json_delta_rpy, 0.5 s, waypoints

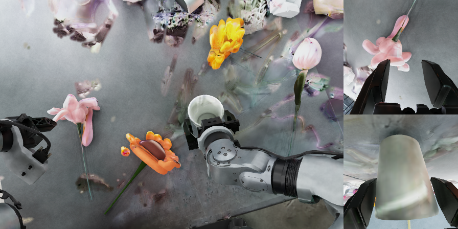R 333 -12 56, 64 19 -75, -25 97 4, 68. L 282 302 97, 28 -33 -90, -56 71 -43, 41. Camera 149 5 854, 23 6 -97, 5 -100 -6

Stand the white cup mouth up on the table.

{"right": {"position": {"x": 4.1, "y": 1.8, "z": 3.6}, "rotation": {"roll": 0.0, "pitch": -1.5, "yaw": 0.0}, "grip": 0.34}, "left": {"position": {"x": -16.3, "y": -27.0, "z": 4.5}, "rotation": {"roll": 6.6, "pitch": 9.6, "yaw": -19.0}, "grip": 0.49}}
